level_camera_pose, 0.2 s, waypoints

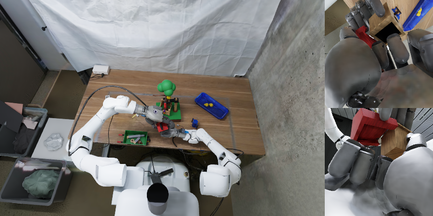R 7 1022 535, -33 -93 17, 93 -29 23, 38, tips -32 -143 236, -30 -191 237, -7 -141 131, 15 -145 126, 32 -145 125. L 12 1023 488, 26 97 3, 94 -26 23, 59, tips -54 127 240, -54 198 240, -17 134 146, 1 139 144, 16 149 121. Camera 1299, 2 86 51, 100 -2 0
R502756384467407517593471523038t500500500i500500500m500500500r500500500l500500500 L503756372526597503594474523059t500500500i500500500m500500500r500500500l500500500

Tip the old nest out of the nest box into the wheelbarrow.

R502756384467407517593471523000 L504756370526596503594474522015
